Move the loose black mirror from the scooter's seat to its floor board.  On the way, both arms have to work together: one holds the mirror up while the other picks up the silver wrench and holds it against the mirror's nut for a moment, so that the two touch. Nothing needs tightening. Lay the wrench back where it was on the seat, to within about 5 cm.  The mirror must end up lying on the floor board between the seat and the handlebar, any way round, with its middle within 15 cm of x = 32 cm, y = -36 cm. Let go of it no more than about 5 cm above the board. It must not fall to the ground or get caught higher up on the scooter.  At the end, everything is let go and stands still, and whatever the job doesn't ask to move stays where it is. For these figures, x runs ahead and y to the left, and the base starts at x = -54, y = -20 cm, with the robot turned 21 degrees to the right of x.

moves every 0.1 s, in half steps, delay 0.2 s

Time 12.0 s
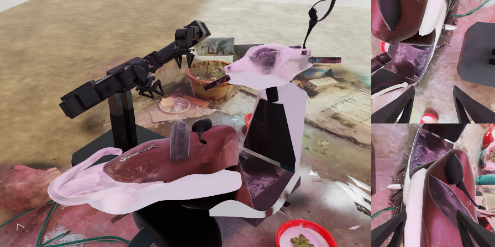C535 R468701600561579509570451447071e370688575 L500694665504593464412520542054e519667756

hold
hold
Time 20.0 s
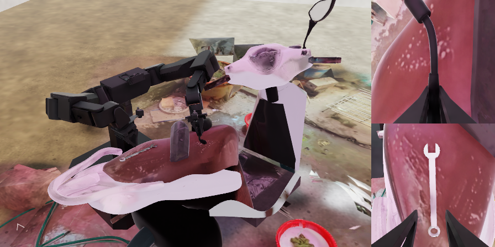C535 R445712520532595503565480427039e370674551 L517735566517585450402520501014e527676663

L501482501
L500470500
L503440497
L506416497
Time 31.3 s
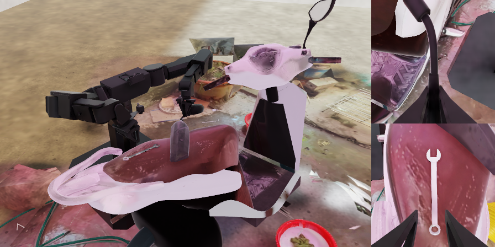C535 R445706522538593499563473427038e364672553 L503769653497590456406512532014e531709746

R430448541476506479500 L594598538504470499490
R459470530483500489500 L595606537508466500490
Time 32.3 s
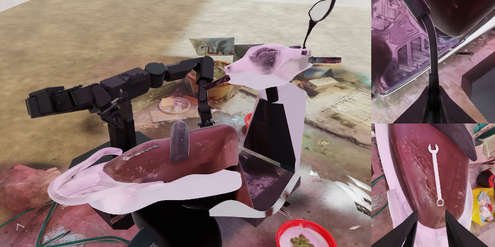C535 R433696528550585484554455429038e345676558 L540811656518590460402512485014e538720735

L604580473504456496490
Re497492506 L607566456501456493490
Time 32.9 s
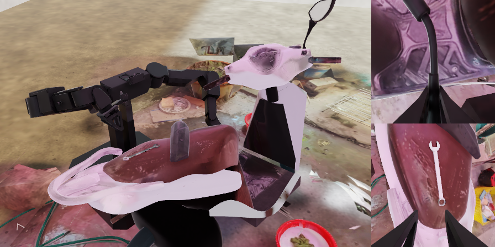C535 R433698527548586483554456428038e345676558 L562832642530590470416510447014e543736712

R501494504 L595532433496454499490e490562415
R501496501 L591534432494452500490
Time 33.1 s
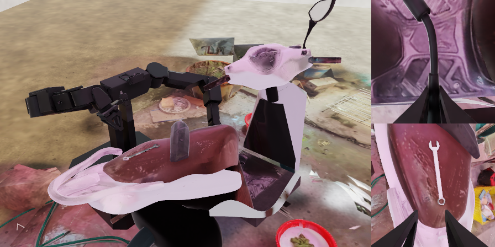C535 R433698527548586483554456428038e344676558 L569835634533590471423508437014e543742704

L589536433496454499490
L583542449497462497490
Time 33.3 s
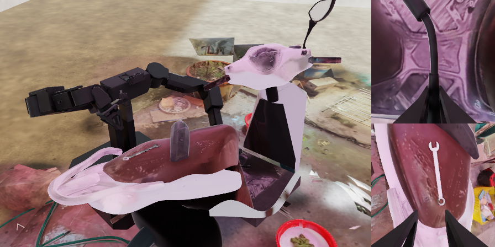C535 R433697527549586483554455428038e344676558 L575838625535590473432504426014e542748695

L572552469500470497490
L558560500504478499490
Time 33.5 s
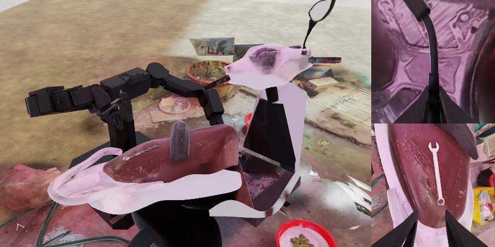C535 R433697527549585483554455428038e344676559 L581841615537589474440501420014e540752684

L544568520508484497490
L535552533508486497490
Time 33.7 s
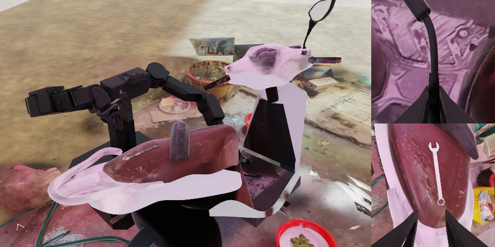C535 R433697527549586483554455428038e344676559 L584846610538589474444500417014e537755676

L527536535506488497490
L520518531506492497490
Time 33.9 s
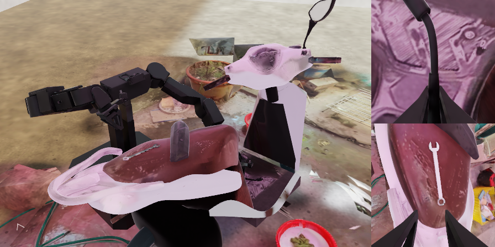C535 R433697527549586483554455428038e344676559 L586851610538589476445501416014e534758671

L518514531506492497490
L513510527506494497529
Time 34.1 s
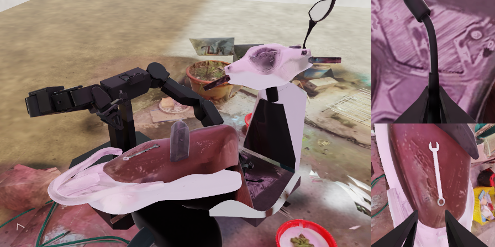C535 R433697527549586483554455428038e344676559 L587852611539589475446500416014e533759669

L515508528506494497529
L512508528507494498525
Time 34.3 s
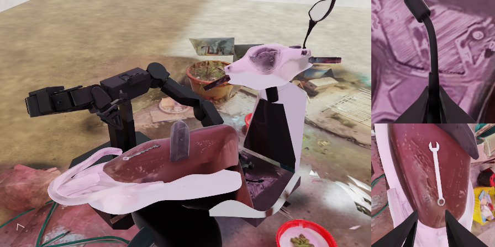C535 R433697527549586483554455428038e344676559 L587852611539589475446500416027e533759669

L512510528507494498506
L499480527
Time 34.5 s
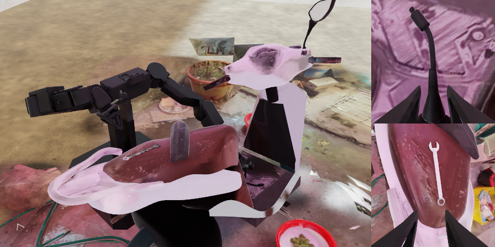C535 R433697527549586483554455428038e344676559 L587852611540589476447501415042e533759669

L485452527
L461424523497506503500e540468605
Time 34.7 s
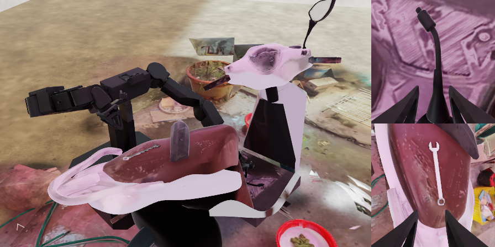C535 R433697527549586483554455428038e344676559 L588852614542589481451504413042e534759672

L454410525496506501500e535464608
L430410527492504503500
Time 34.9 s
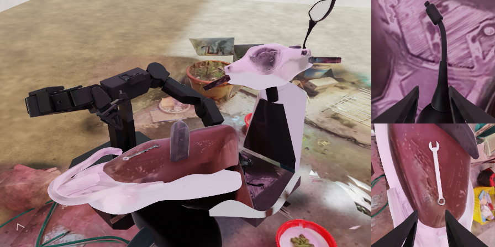C535 R432697527549586483554455428038e344676559 L585844619541589482451505413042e538755682

L410420536496508501500
L402424541494510503500
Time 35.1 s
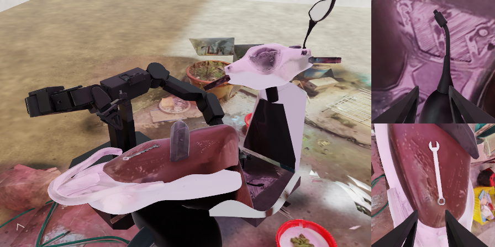C535 R432697527549586483554455428038e344676559 L581838622542589482452505412042e540753689

L403424549496508504500
L435454530499506504500
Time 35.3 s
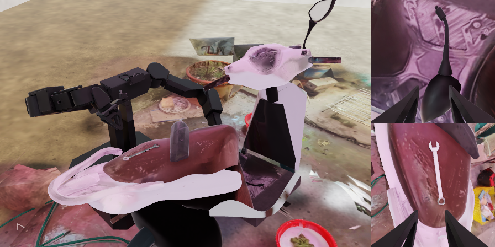C535 R432697527549586483554455428038e344676559 L573830626542589481450505413042e541750697

L468478505497506503500
L492494500e497504509
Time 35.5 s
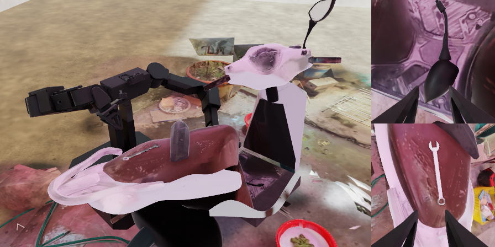C535 R433697527549586483554455428038e344676559 L567825631541589480449504414042e542747703

L494496500
L496498501
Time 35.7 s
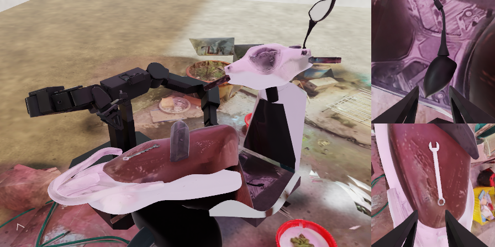C535 R433697527549586483554455428038e344676559 L566825631540589479449503414042e542748704

L496496501
L496496501
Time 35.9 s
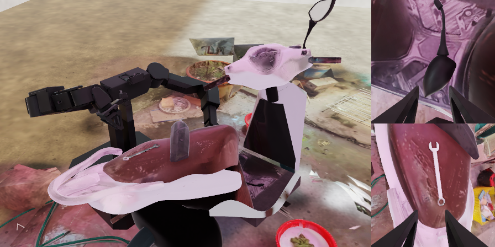C535 R433697527549586483554455428038e344676559 L566825631540589479449503414042e542748705

hold
hold
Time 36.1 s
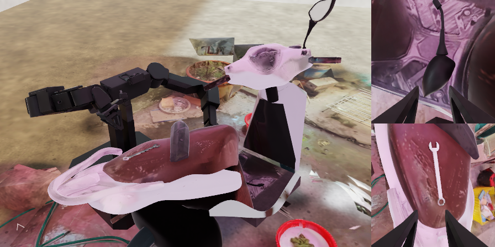C535 R433697527549586483554455428038e344676559 L565825630540589479449503414042e542748705

L503498503
L503498503
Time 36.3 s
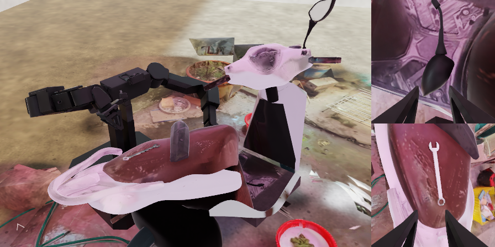C535 R433697527549586483554455428038e344676559 L565825630540589479448503414042e542748705

L503498503
L503498503
L503498503
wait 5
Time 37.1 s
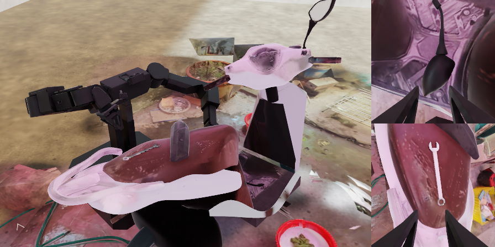C535 R433697527549586483554455428038e344676559 L565825630540589479449503414042e542748705

hold
hold
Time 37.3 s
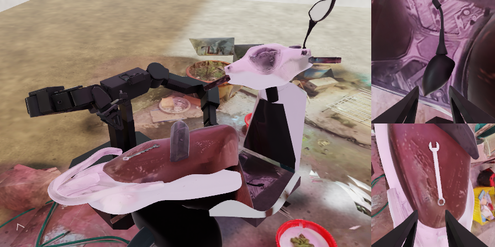C535 R433697527549586483554455428038e344676559 L565825630540589479449503414042e542748705

hold
hold
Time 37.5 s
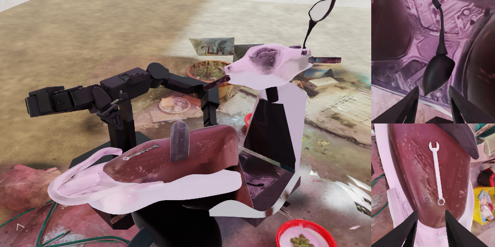C535 R433697527549586483554455428038e344676559 L565825630540589479449503414042e542748705

hold
hold
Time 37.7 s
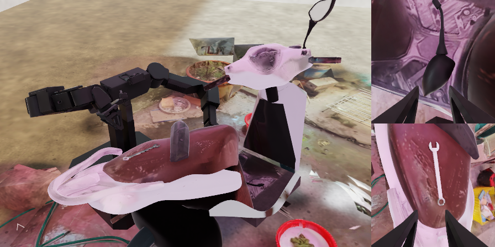C535 R433697527549586483554455428038e344676559 L565825630540589479449503414042e542748705

hold
hold
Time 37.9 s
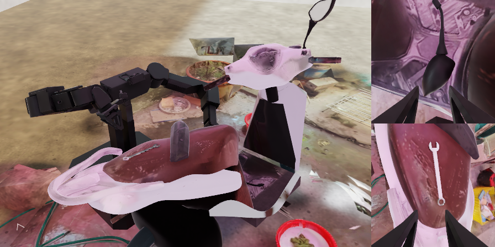C535 R433697527549586483554455428038e344676559 L565825630540589479449503414042e542748705

hold
hold
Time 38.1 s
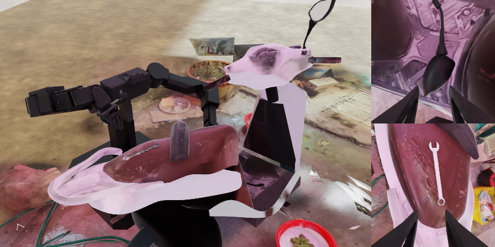C535 R433697527549586483554455428038e344676559 L565825630540589479449503414042e542748705

done
